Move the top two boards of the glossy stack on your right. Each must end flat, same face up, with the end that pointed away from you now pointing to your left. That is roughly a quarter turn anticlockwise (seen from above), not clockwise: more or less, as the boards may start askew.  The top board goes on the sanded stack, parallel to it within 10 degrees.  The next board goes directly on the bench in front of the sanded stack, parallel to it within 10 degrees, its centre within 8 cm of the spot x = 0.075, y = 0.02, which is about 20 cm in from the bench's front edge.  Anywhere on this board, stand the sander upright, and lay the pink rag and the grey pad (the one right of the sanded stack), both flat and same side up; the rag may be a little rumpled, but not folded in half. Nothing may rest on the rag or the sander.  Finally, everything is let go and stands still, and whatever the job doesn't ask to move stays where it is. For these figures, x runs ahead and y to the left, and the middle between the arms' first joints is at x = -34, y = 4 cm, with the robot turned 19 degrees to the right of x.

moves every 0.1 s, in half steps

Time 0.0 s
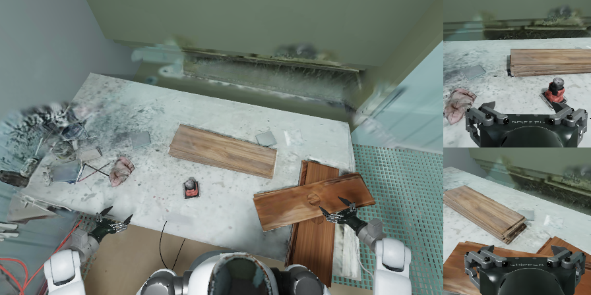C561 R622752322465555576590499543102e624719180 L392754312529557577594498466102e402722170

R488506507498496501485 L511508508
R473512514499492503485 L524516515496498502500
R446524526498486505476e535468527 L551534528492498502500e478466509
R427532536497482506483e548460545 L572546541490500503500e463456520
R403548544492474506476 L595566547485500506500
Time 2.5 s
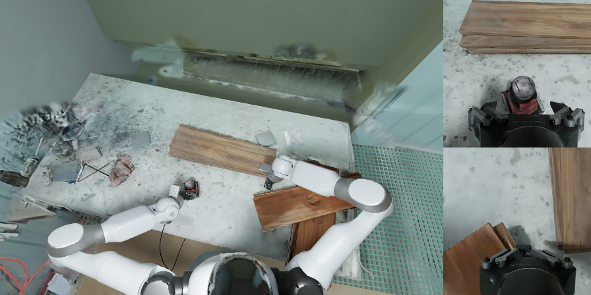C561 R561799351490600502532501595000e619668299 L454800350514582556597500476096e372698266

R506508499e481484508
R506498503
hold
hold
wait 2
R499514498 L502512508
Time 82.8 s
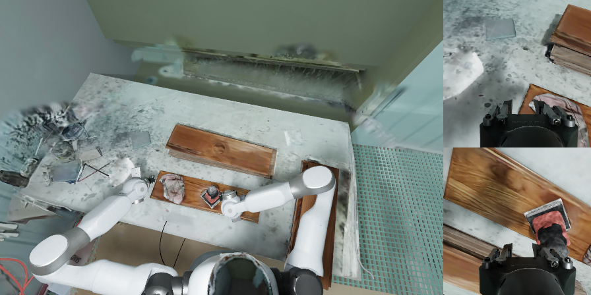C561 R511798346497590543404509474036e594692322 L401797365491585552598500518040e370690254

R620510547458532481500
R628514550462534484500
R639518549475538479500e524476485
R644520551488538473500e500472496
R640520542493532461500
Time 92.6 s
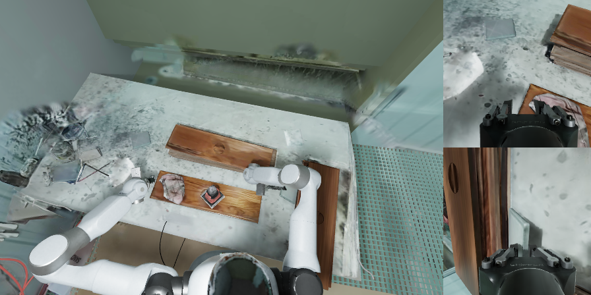C561 R599823356573568495433572519014e579695327 L401797365491585552598500518040e370690254

R525448491497502495484
R505458497499500498490
R490462503500498500493
R492476506501500502494
R497488506503500501494
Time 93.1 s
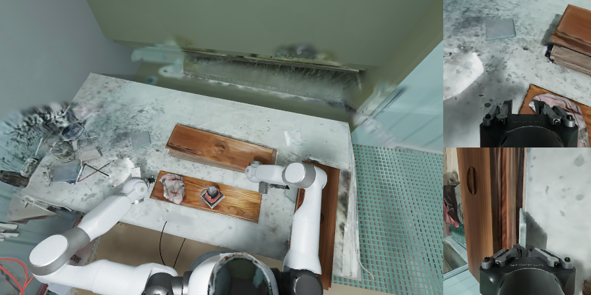C561 R601816355574567494435573518007e581689326 L401797365491585552598500518040e370690254

R498494505
R497496506
R497494506
R497494506
R498496505
R499498503
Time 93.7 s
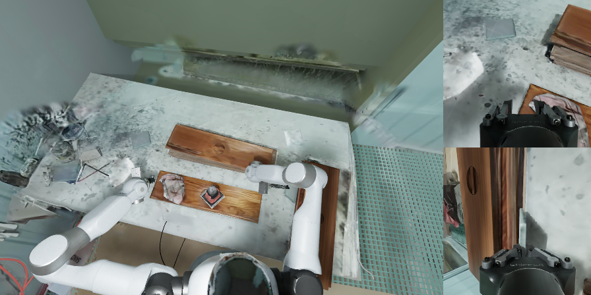C561 R601815355574567494435573519007e581688325 L401797365491585552598500518040e370690254

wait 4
R485498497499488503494
R469496494498476505494
R442496481497458511494
R422494473496444514494
R412492463495436512494
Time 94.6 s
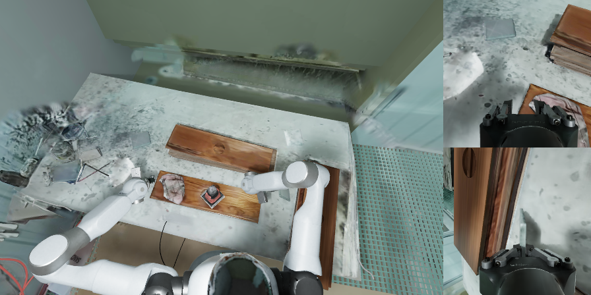C561 R588814354566573519427568494007e579681324 L401797365491585552598500518040e370690254

R411492461494434510494e514478493
R412494458492434506494e520494494
R411496456492438506494
R411494461496436502494
R413492464501434497494e486512507
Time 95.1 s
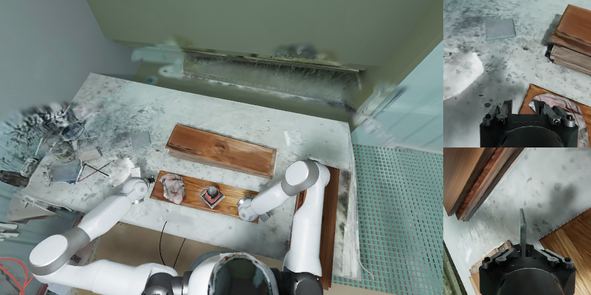C561 R563810348541575552442565451007e577677323 L401797365491585552598500518040e370690254

R418494460503434494494e494530510
R417500454503436496494
R419500457506438494494
R424498463511440494494e481544512
R443518469506454494494e511564512
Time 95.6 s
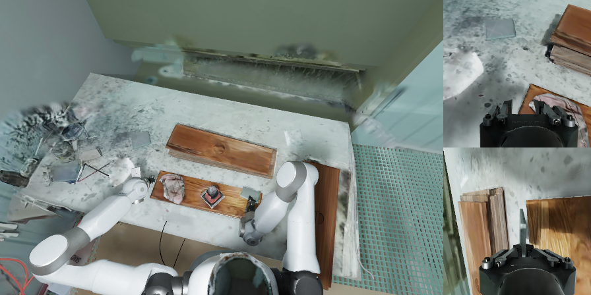C561 R540808341506568573479573434007e571685326 L401797365491585552598500518040e370690254

R469536471503470496494
R486542482499486498494
R501546486e538564503
R500546482492500502494e558562499
R502548470486504503494
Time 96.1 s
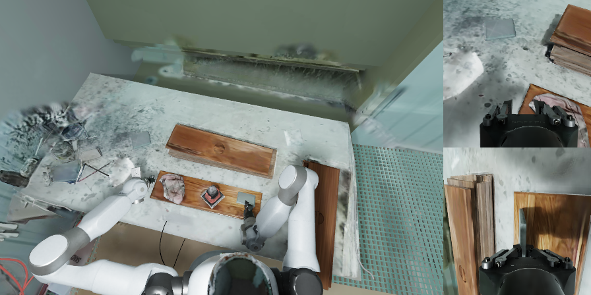C561 R537816337499568573486572432008e577698327 L401797365491585552598500518040e370690254

R498546467483502502494
R499556460480500501493e529538496
R502554465483502502524e536538495
R505548470483504502520
R508530480488502499524
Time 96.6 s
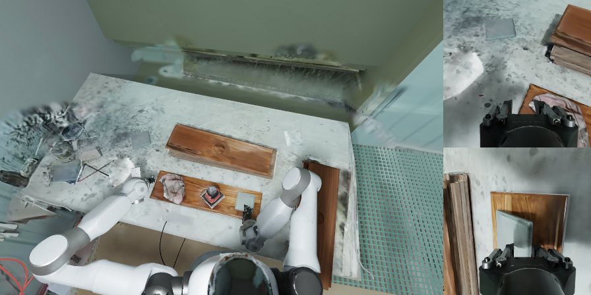C561 R535825331497576565484563424033e582704327 L401797365491585552598500518040e370690254

R505502497499500498515
R502498483499500498508e512516498
R498498470e510526497
R494496458
R494492458
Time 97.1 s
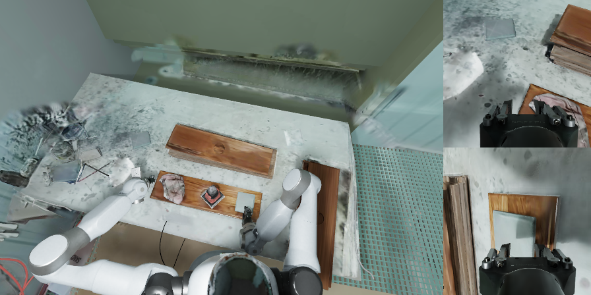C561 R535824326498576565485564425044e583706326 L401797365491585552598500518040e370690254

R496468475
R499446489
R501442506
R502454508
R503478505
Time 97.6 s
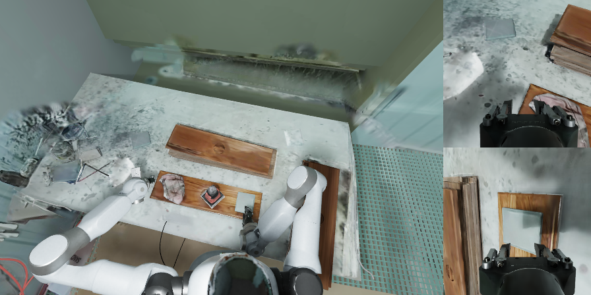C561 R534813325498577564485563424044e585699326 L401797365491585552598500518040e370690254

R501494502
R504502498
R504502498
R504502498
hold
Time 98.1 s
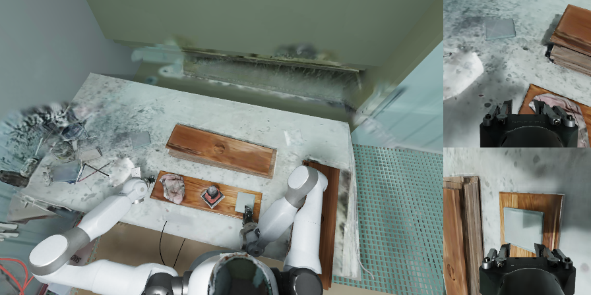C561 R534813325498577564485563424044e585698326 L401797365491585552598500518040e370690254

hold
hold
hold
hold
hold
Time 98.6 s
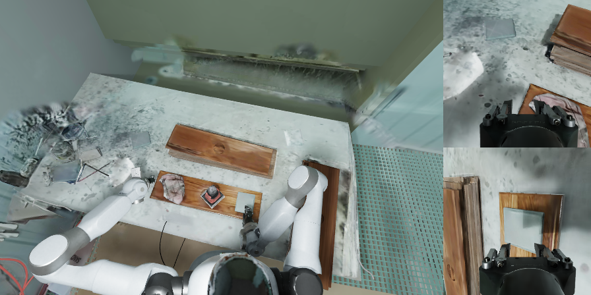C561 R534813325498577564485563424044e585698326 L401797365491585552598500518040e370690254

hold
hold
hold
hold
hold
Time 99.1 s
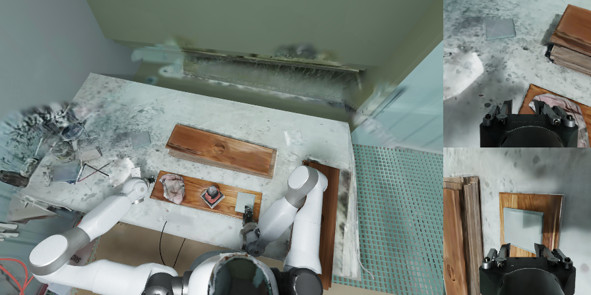C561 R535813325498577564485563424044e585698326 L401797365491585552598500518040e370690254

done
